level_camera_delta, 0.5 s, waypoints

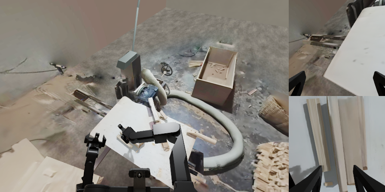R -138 1022 479, -6 97 25, 70 -13 70, 47. L -382 983 482, -13 31 94, 92 39 0, 99. Camera 1117, -1 75 66, 100 2 0

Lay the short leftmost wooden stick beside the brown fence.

R442519504498487495499 L500500500500500500499
